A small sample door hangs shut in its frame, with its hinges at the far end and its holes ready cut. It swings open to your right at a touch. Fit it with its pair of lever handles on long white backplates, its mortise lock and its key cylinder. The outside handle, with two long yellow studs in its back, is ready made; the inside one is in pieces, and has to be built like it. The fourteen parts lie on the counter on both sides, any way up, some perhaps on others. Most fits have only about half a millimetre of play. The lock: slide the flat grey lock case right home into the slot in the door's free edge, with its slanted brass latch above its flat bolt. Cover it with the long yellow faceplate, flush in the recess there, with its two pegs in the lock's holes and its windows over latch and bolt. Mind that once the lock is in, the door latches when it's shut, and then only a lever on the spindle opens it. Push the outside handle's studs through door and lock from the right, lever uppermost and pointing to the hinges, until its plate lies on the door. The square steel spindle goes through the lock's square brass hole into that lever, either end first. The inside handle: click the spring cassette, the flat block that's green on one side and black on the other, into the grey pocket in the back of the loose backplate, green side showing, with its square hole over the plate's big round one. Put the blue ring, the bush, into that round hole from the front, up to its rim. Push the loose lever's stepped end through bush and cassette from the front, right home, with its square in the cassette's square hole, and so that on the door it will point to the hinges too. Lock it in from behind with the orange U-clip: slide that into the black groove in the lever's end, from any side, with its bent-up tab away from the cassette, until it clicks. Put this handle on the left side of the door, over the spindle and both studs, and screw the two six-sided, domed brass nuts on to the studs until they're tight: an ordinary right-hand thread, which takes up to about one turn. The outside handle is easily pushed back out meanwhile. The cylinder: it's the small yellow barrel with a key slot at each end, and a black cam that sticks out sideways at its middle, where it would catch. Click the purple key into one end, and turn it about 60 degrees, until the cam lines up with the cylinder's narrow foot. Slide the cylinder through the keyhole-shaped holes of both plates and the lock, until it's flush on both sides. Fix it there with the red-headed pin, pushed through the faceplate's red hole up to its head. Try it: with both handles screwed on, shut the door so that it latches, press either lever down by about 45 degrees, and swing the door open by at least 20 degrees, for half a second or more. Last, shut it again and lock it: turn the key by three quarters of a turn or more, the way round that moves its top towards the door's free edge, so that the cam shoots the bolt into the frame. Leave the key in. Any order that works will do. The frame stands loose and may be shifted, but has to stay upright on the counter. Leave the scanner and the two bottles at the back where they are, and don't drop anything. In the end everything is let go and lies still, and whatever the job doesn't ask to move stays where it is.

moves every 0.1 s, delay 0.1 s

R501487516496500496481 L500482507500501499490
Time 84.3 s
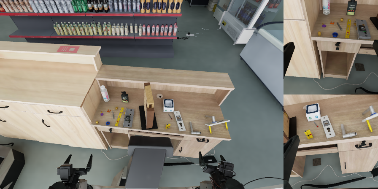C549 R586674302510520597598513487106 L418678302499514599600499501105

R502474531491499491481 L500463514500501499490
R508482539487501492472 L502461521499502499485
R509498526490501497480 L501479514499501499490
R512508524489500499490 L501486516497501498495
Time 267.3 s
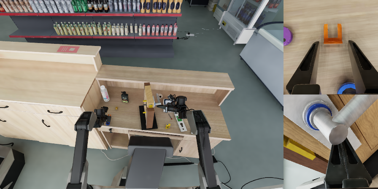C549 R526700395407519530536554576000 L423750403513572568598501480037

L501508502
L501506501
L500506499
L500505498
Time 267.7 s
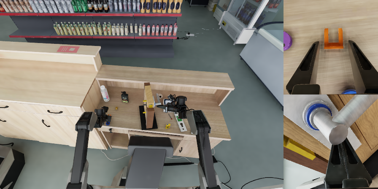C549 R526700395407519530536554576000 L423750404513571569598502480037

L501505497499501500483
L500505497499501500483
L500505498499500500491
L500504498
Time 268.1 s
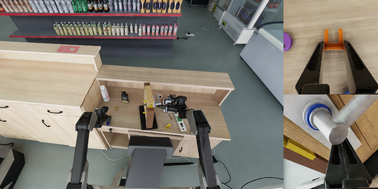C549 R526700395407519530536554576000 L423750404513571570598502480025

L500504498
L500504498
L500504498498500500476
L500504497
L500504497
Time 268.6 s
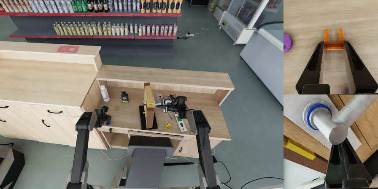C549 R526700395407519530536554576000 L423750405513571570598502480024

L500504497
L500504497
L500503497
L500503497
L500503497
L500503497
L500503498
L500503498
L500503498
L500503498
R499500485493503500514 L501489497
R499500470487505501507 L501476496
R498498472490503501500 L501474499
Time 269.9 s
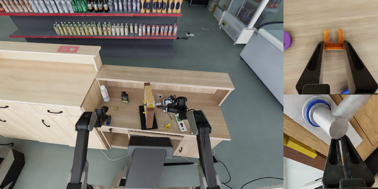C549 R527702391408522533539562568009 L423749401513575565598500480024

R496495476492502501500 L512469502507504503490
R497496476490504502500 L525466500511508506490
R497498475490504502500 L530468498510509506490
R497499478490503501506 L531472497510509506490
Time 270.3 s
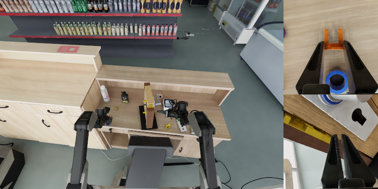C549 R526701381410525535541573555006 L431744396514573567595509470024

R498500481490504502506 L532475496511510507490
R498500483491504502500 L532477494510509506490
R498503483490504502500 L534478494510510505490
R497503485489505502500 L534476494511510506490
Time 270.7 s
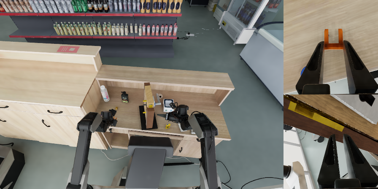C549 R526702376411526537542580543011 L441741390517570569590519460024

R497503487491505501500 L532477495511509505490
R497503487491505502507 L534477494511510505490
R497503487490505502507 L534477493511510506490
R498504487490504502500 L534477493510509505490
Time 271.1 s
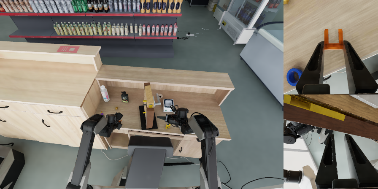C549 R526704372414530541543586527017 L453739384519566572581531450024

R497503487490504502500 L534477494510509504490
R498504487490505502500 L535476493511510505490
R497504488491505502500 L534476494510509504490
R498504488490505502507 L535477493510510504490
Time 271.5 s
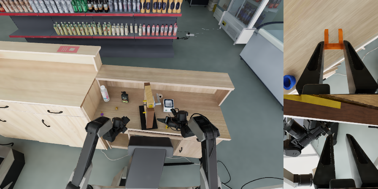C549 R525705368416533543541591511017 L465737377523564573570542442024

R498504487489505502507 L536476493511510504490
R498503488491504502500 L535477493510509503490
R497503487491504502500 L536477492510509503490
R497504487490505502500 L536476492511510504490
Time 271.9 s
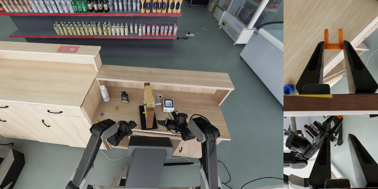C549 R525707363419537545538592492024 L478734370528560575555554436024

R497504487491504502500 L536476492510510503490
R498504488490505502507 L536477492509509503490
R498504488489505502507 L537477492510509503490
R497503488491504502500 L537477493509509502490
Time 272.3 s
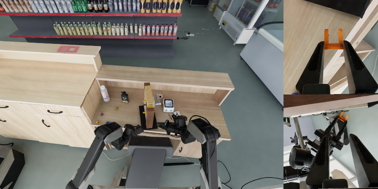C549 R525709360421540546534591478030 L488732364532558575541562434024

R498503488491505502500 L537477492509509502490
R498504487489505502500 L538477492510510503490
R498504487490504502500 L537477492509509502490
R498504487491504502507 L537477491509509502490
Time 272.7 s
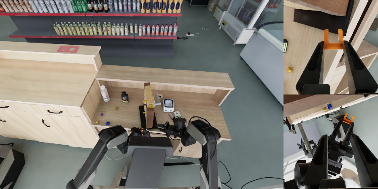C549 R525710356423544546528588463030 L500730358537556574526570434024

R498505487490505501507 L537476492509509502490
R497504489491504501500 L535477492508508501490
R497501492495502501500 L524478497507505498490
R497505490491504502500 L514481503505502496490
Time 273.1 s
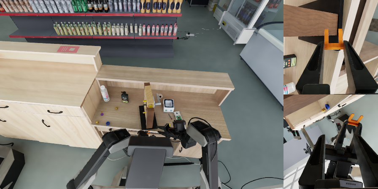C549 R524712353425548546522583449036 L510728352542555572512576436024

R496509487486507502500 L508483506504500496490
R495507489491503501500 L506482507504499495490
R492505495497500501505 L505482507504499495490
R491506500498500501505 L505483507504499495490
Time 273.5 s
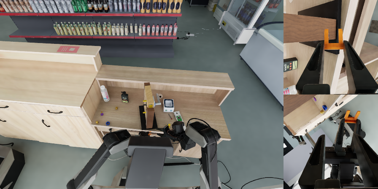C549 R523714350427551545518578440039 L511728352542555572512576436024

R491508500 L505483507504499496490
R492508501498500500500 L504487506503499497490
R492507501 L503491504502500497490
R492507501 L502495502
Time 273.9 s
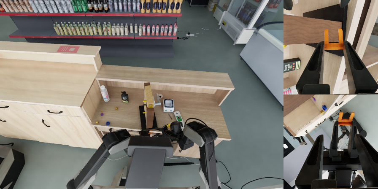C549 R520716351427551545517577439041 L512724354544551574515577438024

R492507501499501500500 L501498500
R493506500
R495504499
R497502499
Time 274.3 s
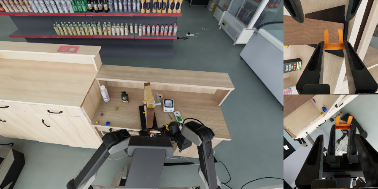C549 R519718352427552545516577438041 L512724354544551574515577438024

R498501499
R498501499
R498501499
hold
hold
